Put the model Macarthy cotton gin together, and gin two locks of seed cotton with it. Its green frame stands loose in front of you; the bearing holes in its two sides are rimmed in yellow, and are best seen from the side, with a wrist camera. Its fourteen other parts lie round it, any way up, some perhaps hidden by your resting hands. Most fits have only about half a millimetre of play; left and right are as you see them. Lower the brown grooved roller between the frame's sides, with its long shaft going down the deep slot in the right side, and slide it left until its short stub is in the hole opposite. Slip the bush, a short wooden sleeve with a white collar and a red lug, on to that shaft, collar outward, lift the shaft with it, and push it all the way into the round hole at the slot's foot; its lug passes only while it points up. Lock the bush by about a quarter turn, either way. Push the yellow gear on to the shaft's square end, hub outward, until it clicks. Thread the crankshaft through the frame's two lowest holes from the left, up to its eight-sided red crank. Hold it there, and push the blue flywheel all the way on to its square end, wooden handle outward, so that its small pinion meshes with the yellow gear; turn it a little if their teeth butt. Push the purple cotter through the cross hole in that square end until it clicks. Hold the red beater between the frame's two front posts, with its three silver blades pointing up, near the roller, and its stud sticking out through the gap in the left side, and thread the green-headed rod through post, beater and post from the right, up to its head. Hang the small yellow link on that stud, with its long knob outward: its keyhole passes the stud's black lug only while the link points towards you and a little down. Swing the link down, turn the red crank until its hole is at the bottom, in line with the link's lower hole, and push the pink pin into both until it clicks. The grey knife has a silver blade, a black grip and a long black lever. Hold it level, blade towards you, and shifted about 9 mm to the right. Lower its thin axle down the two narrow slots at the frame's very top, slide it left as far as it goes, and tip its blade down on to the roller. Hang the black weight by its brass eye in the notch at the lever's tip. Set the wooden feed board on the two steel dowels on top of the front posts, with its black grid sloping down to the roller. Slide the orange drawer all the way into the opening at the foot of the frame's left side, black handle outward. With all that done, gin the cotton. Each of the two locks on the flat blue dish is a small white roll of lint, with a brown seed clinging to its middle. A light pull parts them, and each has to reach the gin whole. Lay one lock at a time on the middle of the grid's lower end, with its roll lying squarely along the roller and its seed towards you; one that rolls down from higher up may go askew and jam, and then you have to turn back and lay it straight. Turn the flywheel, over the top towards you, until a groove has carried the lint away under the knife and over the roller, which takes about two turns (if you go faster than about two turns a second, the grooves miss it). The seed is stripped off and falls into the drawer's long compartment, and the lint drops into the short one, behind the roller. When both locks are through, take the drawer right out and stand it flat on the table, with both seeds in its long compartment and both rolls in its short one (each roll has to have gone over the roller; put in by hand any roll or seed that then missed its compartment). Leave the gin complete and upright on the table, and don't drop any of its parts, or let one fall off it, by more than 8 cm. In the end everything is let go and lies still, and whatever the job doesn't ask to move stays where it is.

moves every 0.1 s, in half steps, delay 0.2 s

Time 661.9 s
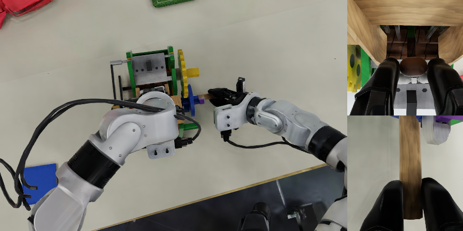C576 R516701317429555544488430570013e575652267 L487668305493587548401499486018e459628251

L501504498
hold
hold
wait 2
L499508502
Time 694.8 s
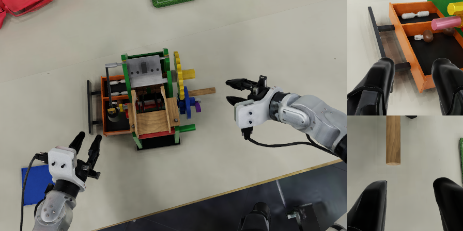C576 R525689316429556543488430570033e582644262 L451695291520531593598488483025e438662206

L491542502496464515500
L492530506497476512500
L490522512498488508500e514528510
L490514520498494506500
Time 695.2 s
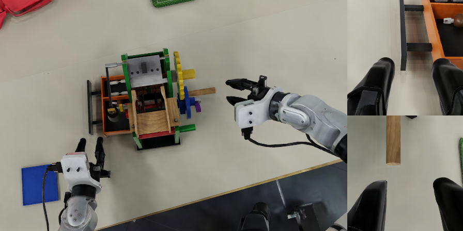C576 R525689316429556543488430570033e582644262 L451702290496534594600493507025e441668206

L489508524
L490504520
L493506517
L497504512
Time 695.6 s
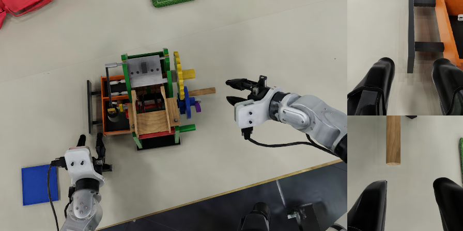C576 R525689316429556543488430570033e582644262 L449705293490535593599496512025e443671209

L497504510
L497504512
L498504516
L497502512
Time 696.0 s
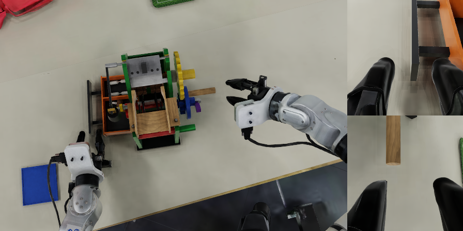C576 R525689316429556543488430570033e582644262 L449706296490535593599496512025e443672211

L499502504
hold
hold
hold
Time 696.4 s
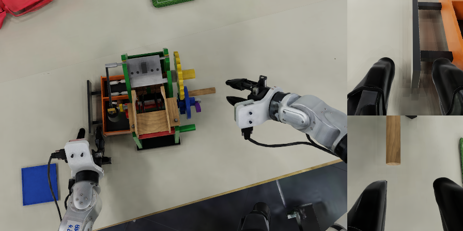C576 R525689316429556543488430570033e582644262 L448706297490536593599496512025e444673212

L499498502502500501474
L498498501502500501474
L498498501502500501488
L498498499502500501495
L498498499500500500495
